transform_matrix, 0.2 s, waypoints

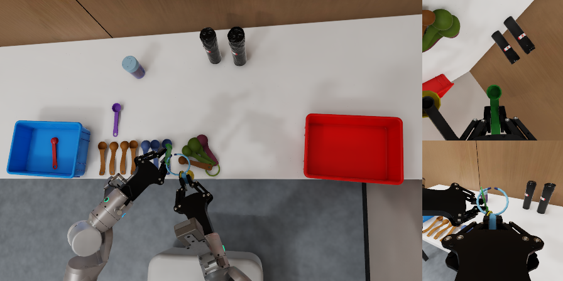R 473 -43 199, 89 39 -24, 40 -91 -1, 11. L 539 17 178, 75 -57 -34, 65 51 57, 12. Camera 447 -216 861, 18 17 -97, 1 -99 -17
right matrix: 0.219 0.404 0.888 0.473 0.091 -0.915 0.394 -0.043 0.971 -0.005 -0.237 0.199; gripper: 0.011
left matrix: 0.154 0.646 0.748 0.539 0.641 0.510 -0.573 0.017 -0.752 0.568 -0.335 0.178; gripper: 0.012

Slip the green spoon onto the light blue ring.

right matrix: 0.217 0.405 0.888 0.473 0.093 -0.914 0.394 -0.043 0.972 -0.003 -0.236 0.199; gripper: 0.000
left matrix: 0.152 0.647 0.747 0.539 0.641 0.511 -0.573 0.017 -0.752 0.566 -0.337 0.177; gripper: 0.027
